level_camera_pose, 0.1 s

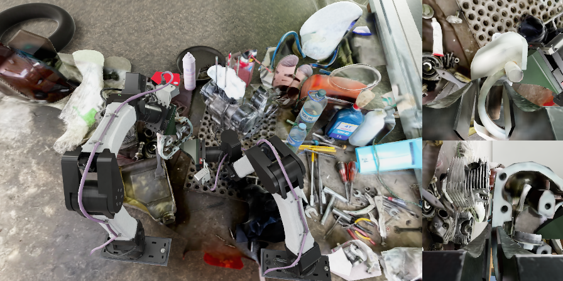R -91 804 466, -100 6 -3, -6 -100 0, 6. L -122 738 500, 56 74 37, 74 -26 -62, 35. Camera 1012, 2 85 52, 100 -2 0
R477701367400506497494400500006 L470685375556574537574474438035

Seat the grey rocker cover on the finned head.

R477701366400506497494400500032 L470685375557574537574474438000
